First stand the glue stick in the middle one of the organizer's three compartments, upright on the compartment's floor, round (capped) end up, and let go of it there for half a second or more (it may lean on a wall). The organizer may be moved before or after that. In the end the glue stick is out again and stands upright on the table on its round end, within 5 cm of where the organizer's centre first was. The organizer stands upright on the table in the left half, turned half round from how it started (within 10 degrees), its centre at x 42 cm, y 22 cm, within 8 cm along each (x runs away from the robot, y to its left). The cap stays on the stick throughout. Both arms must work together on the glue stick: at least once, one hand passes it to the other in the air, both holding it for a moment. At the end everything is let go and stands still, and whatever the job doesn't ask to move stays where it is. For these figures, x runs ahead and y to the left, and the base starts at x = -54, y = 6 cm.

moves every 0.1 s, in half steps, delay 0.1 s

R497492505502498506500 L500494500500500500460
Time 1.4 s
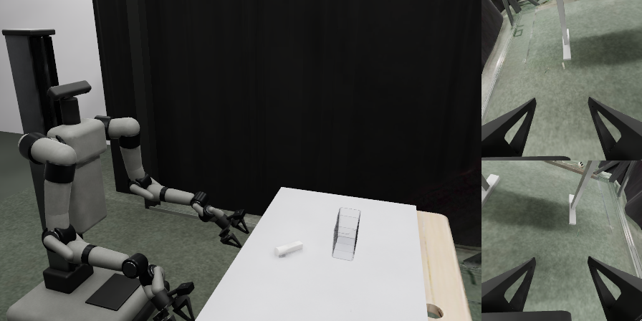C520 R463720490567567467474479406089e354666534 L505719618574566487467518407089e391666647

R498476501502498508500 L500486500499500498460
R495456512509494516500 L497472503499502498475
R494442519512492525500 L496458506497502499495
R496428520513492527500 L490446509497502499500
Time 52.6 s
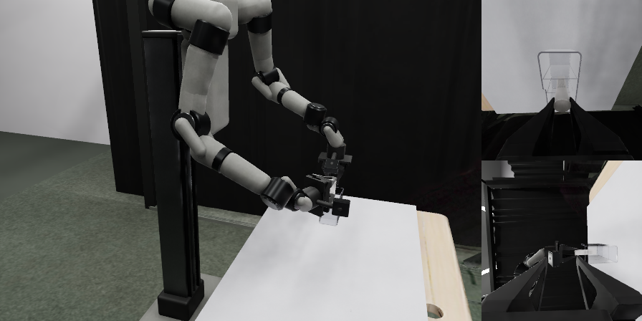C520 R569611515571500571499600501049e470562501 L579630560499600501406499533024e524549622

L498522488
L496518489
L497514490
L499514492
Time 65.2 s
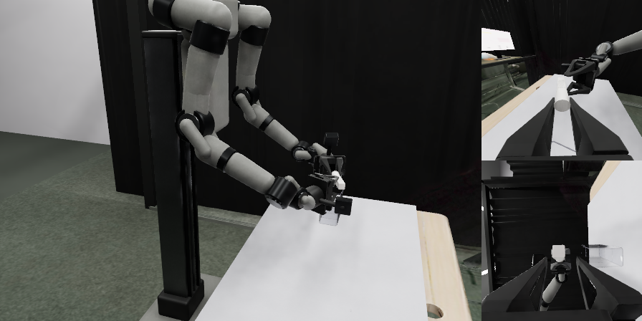C520 R572613521571500571499600501049e473563504 L574611533501500400400500499025e505563609

R516498516
R518496515
R514496510
R509496508
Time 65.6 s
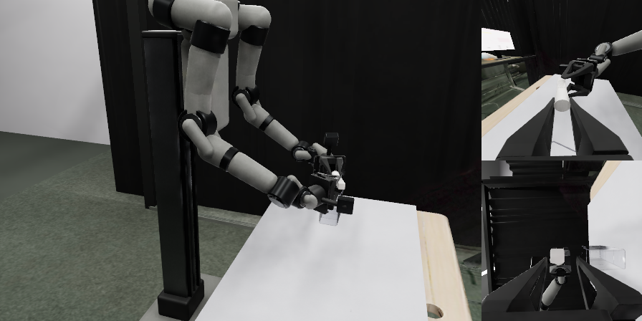C520 R574613523571500571499600501049e474563505 L574611533501500400400500499025e505563609

R506498506
R506498504499498498495
R506498504500498500495
R505494503500500500495
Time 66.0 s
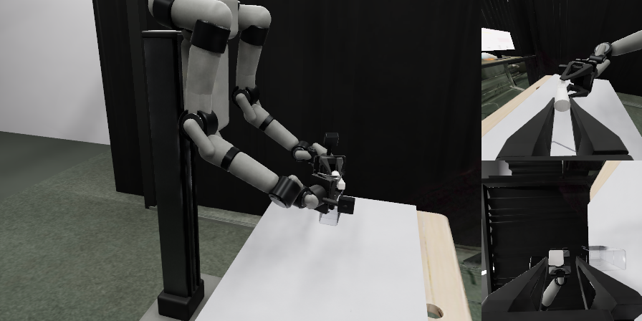C520 R574613523570500571499600501046e475563505 L574611533501500400400500499025e505563609

R503494501499500498495
R503496503499500498495
R503496501502500499495
R503496501502500499495
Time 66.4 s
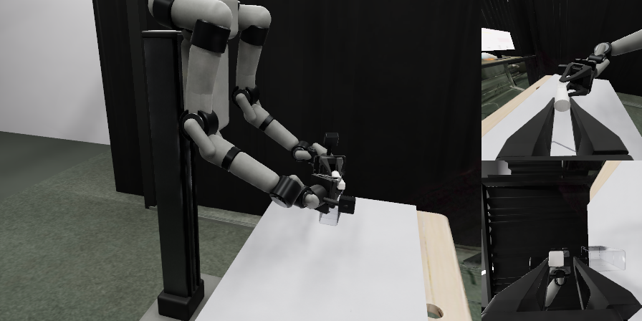C520 R575613523570501571499600500038e475563504 L574611533501500400400500499025e505563609

R501496502500500500495
R500498500500500500495
R500500500500500500495
R500500500500500500495
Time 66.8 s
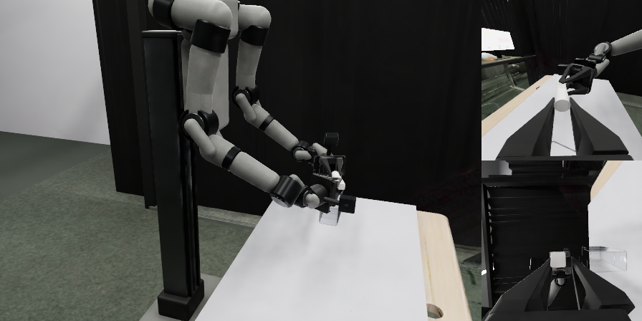C520 R575613524570500571499600500030e475563505 L574611534501500400400500499025e505563609

R500498500500500500495
R500500500500500500495
R500500500500500500495
R500500500500500500495
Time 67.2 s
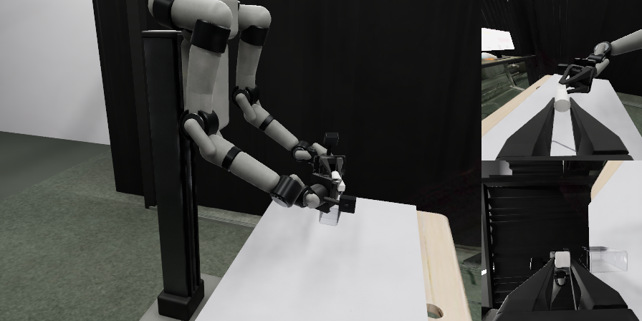C520 R575613524570500571499600501023e475563505 L574611534501501400400500499025e505563609

R500500500500500500495
R498500501500500500495
R498500501500500500495
R500498500500500500508
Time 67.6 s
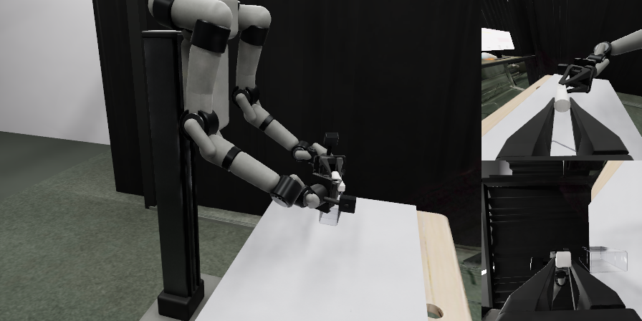C520 R575613524570500571499600501021e475563505 L574611534501501400400500499025e505563609

hold
hold
hold
L499500498500500500520
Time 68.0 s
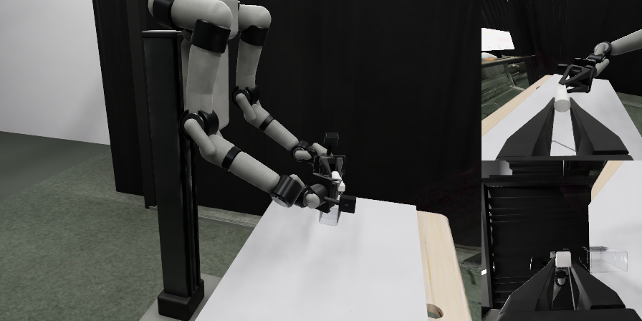C520 R575613524570500571499600501021e475563505 L574611534501501400400500499025e505563609

L500500500500500500520
L500500500500502500512
hold
hold
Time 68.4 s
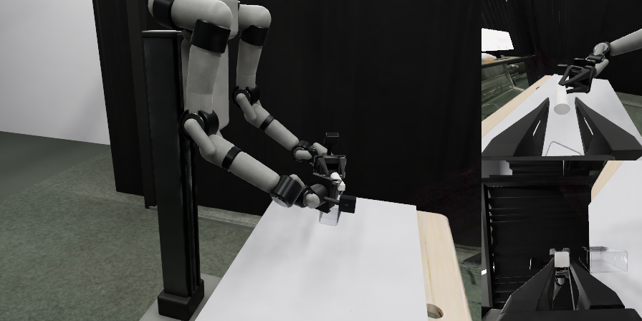C520 R575613524570500571499600501020e475563505 L574611533500500400400501500043e506563609

hold
hold
L498500513
R500500500 L499500523
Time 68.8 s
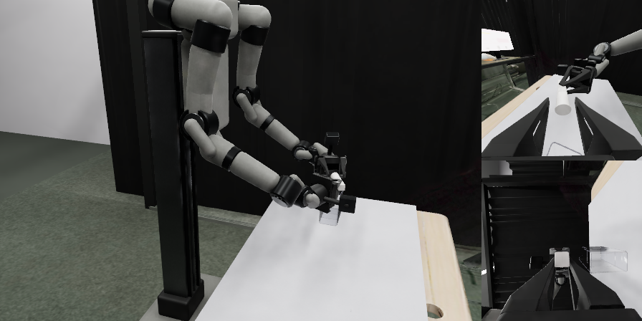C520 R575613524570500571499600501020e475563505 L575611533500500400400501500043e506563610

R501506496487500500500 L499496549
R502514493477500499500 L498496570
R504516492470500499500 L496488577
R499522490469500502500 L494480571
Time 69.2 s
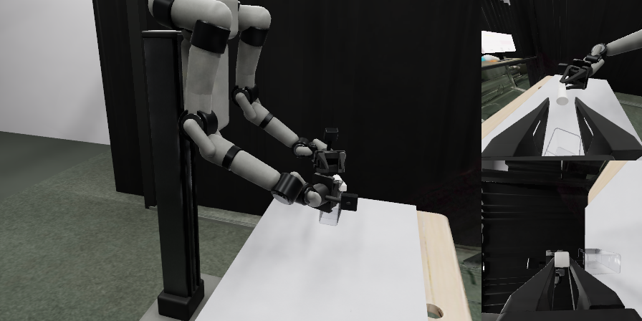C520 R576614523571506570500600491020e474563505 L576609543500499400400501500043e504563614

R497520490473500502500 L493482555
R497520490471500501500 L494490546
R499524490465500501500 L492490539
R500526487460500500500 L493494525
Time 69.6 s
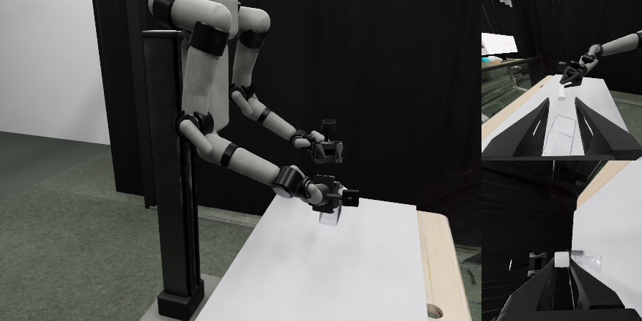C520 R577618521571522567500595470020e471564506 L575605553500499400400502500043e501562621

R500526487460500500500 L495500510
R499526485460500500500 L494502500
R499526485461500502500 L496500499
R499524485463500502500 L496500499
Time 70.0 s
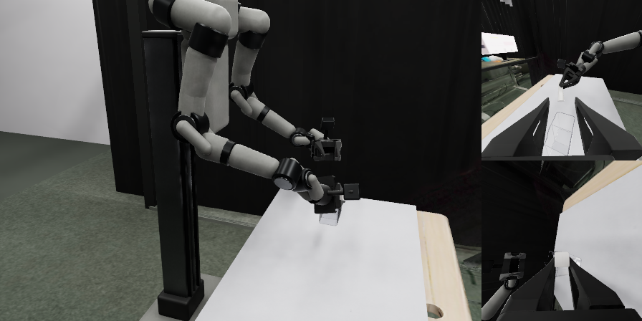C520 R577623519571540559499583444020e469564507 L575604556500500400400502500043e500561623

R501522485462500500500 L496500499
R501524483460500500500
R499524484460500500500
R501522485460500500500
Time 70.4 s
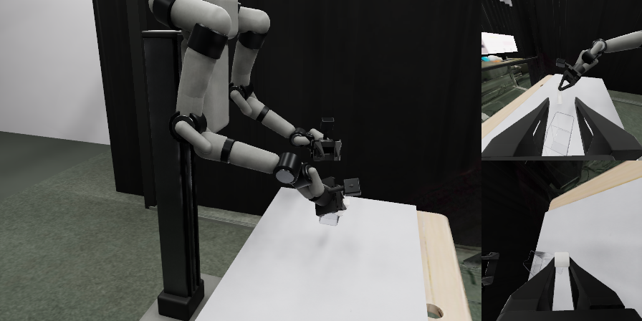C520 R578628516570554545499565424020e467564507 L575604556500500400400501500043e500561623

R501522485460500500500
R503522484462500500500
R503522482462500500500
R503522482460500500500
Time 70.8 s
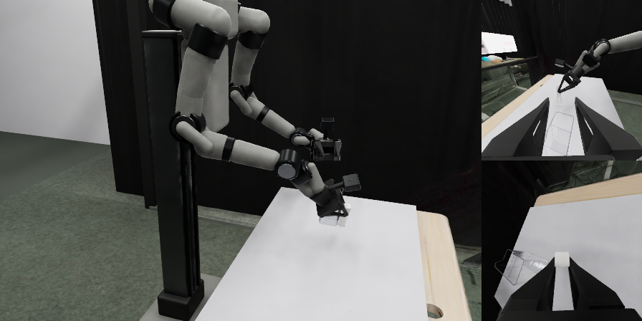C520 R579632514571565529500541409020e467564508 L575604556500500400400501500043e500561623

R501522485465500501500
R505510488477500499500
R507504489480502498500
R508506491479502499500
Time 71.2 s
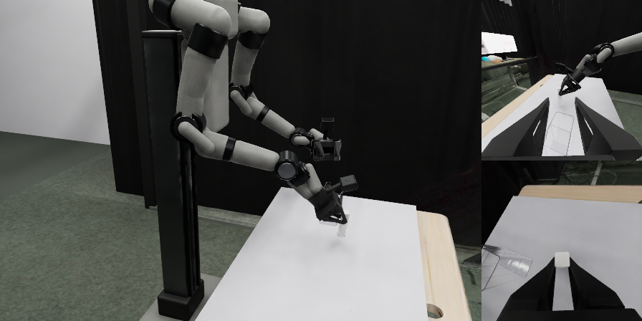C520 R578637511570570514500520402020e468564508 L575604556500500400400501500043e500561623

R506510494479500499500
R506506492483500499500
R506502492485500499500
R508502493483500499500
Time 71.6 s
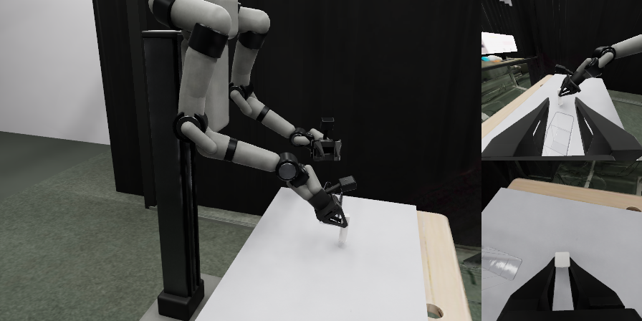C520 R578639510570571505500507400020e469564509 L575604556500500400400501500043e500561623

R507502496487500500500
R506496498
R506494498
R504496499
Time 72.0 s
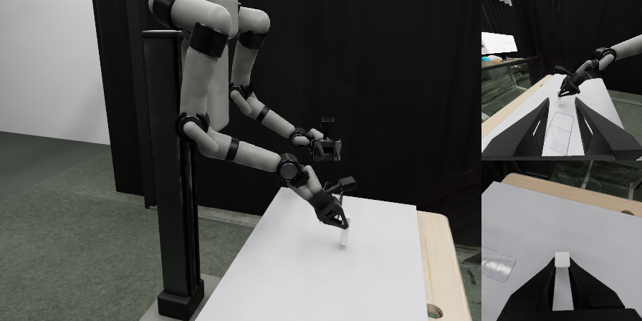C520 R579640509570572500500501400020e470564510 L575604556500500400400501500043e500561623

R506496498
R506494498
R504496499
hold
hold
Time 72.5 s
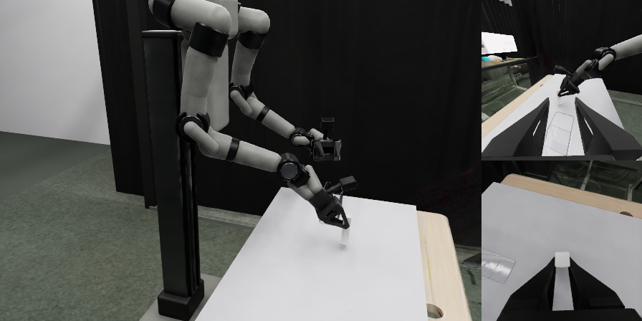C520 R579640509570571500500500400020e470564510 L575604556500500400400501500043e500561623

R500500500
R500504500
R500510500
R500514500
R499510498
R501506497
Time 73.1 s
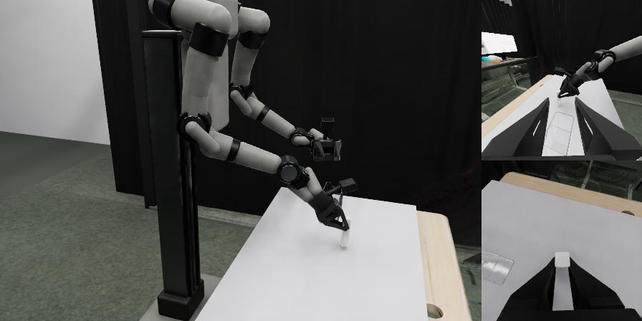C520 R579642509570571500500500400020e471564510 L575604556500500400400501500043e500561623

R501506497e500502513
R499504498e500502513
hold
R494504500
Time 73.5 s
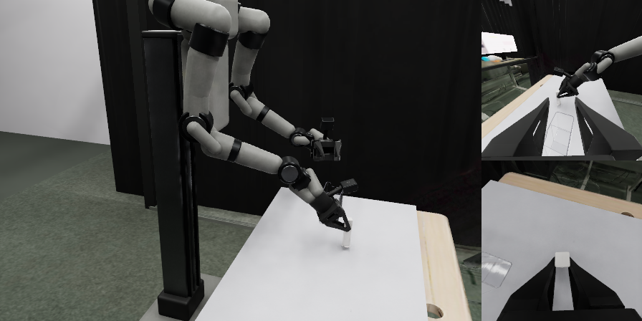C520 R580642509571571499500499400020e472564511 L575604556500500400400501500043e500561623

R497502499
hold
hold
hold
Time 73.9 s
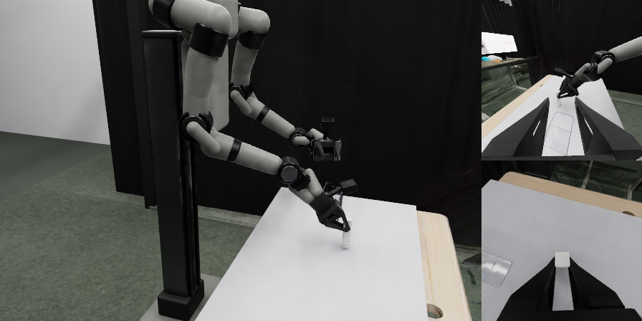C520 R580643509571571500500499400020e472564512 L575604556500500400400501500043e500561623

hold
R498500501502500499535
R500500500502500499535
R499500498500500500522
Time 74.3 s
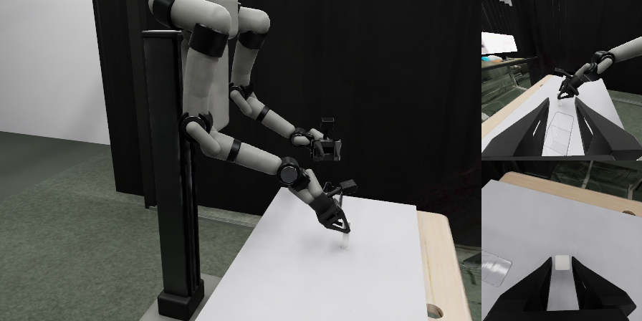C520 R580643509571571500500500400042e472565512 L575604556500500400400501500043e500561623

R500498500500500500505
hold
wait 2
R489488499
R477476499
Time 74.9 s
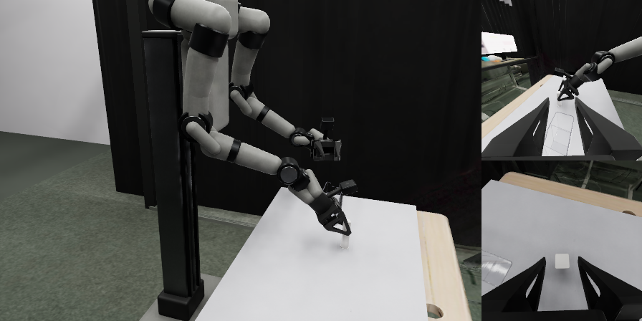C520 R580642509571571500500500400055e470565511 L575604556500500400400501500043e500561623

R448456500
R423444502
R424452506
R434464505e430494504
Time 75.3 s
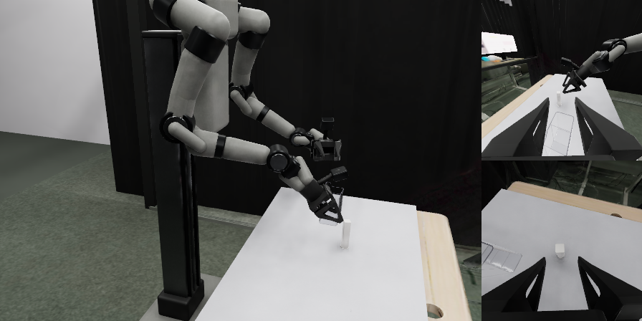C520 R572631508572569500499500400055e459565510 L575604556500500400400501500043e500561623

R463482504e461496509
R482500502
R494504500
R496502499
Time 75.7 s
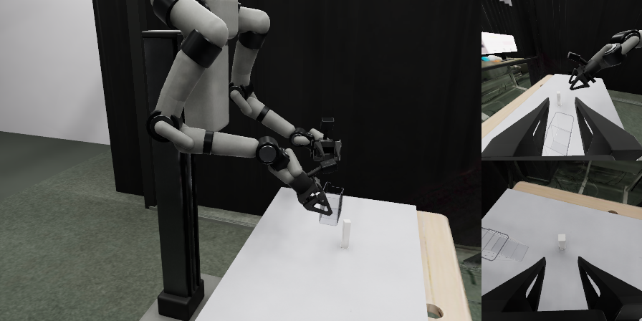C520 R565627509571570500499501400055e451564510 L575604556500500400400501500043e500561623

R496502499
R496502499
hold
hold
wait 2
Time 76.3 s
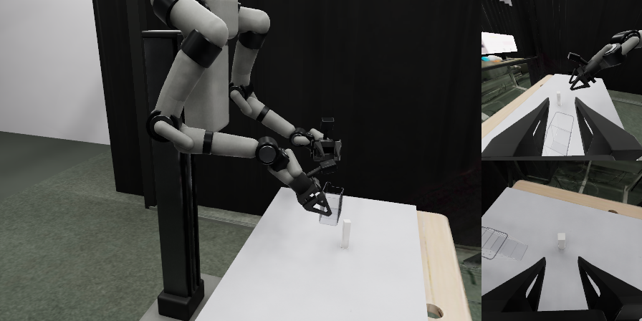C520 R565627509571570500500501400055e451564510 L575604556500500400400501500043e500561623

hold
hold
hold
hold
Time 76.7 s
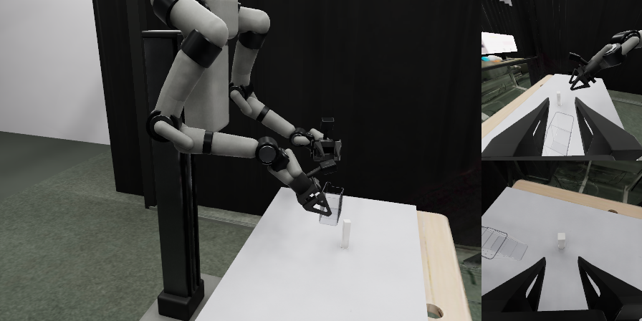C520 R565628509571571500500501400055e451564510 L575604556500500400400501500043e500561623

hold
hold
hold
hold
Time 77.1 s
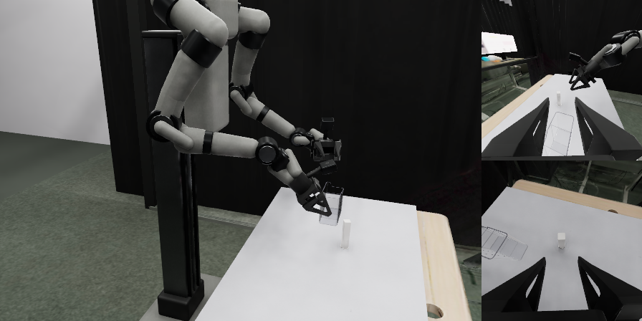C520 R565628509571571500500501400055e451564510 L575604556500500400400501500043e500561623

done
